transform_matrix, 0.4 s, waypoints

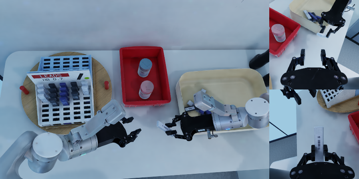R 435 14 157, -5 86 -50, 96 -10 -28, 19. L 433 144 217, 33 -80 -50, -86 -48 20, 35. Camera 300 203 868, 35 -10 -93, -3 -99 10
right matrix: 0.291 0.955 -0.051 0.435 0.492 -0.104 0.864 0.014 0.821 -0.276 -0.500 0.157; gripper: 0.019
left matrix: 0.399 -0.856 0.328 0.433 -0.363 -0.476 -0.801 0.144 0.842 0.200 -0.501 0.217; gripper: 0.035

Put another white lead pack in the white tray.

right matrix: 0.194 0.969 -0.150 0.430 0.445 0.049 0.894 0.034 0.874 -0.240 -0.421 0.156; gripper: 0.005
left matrix: 0.322 -0.921 0.219 0.429 -0.382 -0.338 -0.860 0.124 0.866 0.194 -0.461 0.213; gripper: 0.036
